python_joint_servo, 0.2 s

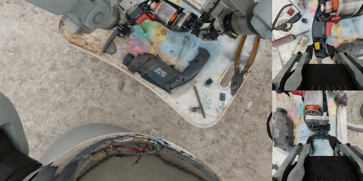R joints 34 70 -94 74 69 -21 -32, 535 51 63, 4 49 -87, 100 -9 -1, 42. L joints 117 49 -46 -116 -133 5 -23, 433 240 58, 33 -8 -94, -27 -96 -1, 42. Camera 118 23 960, 17 10 -98, 50 -87 0
right.servo_j([0.587, 1.223, -1.633, 1.290, 1.211, -0.361, -0.555])
right.gripper.move(0.042)
left.servo_j([2.049, 0.856, -0.808, -2.021, -2.322, 0.092, -0.401])
left.gripper.move(0.042)

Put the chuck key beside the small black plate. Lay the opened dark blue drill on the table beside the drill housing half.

right.servo_j([0.530, 1.251, -1.643, 1.214, 1.194, -0.314, -0.551])
right.gripper.move(0.000)
left.servo_j([2.160, 0.889, -0.841, -1.957, -2.309, 0.038, -0.392])
left.gripper.move(0.000)
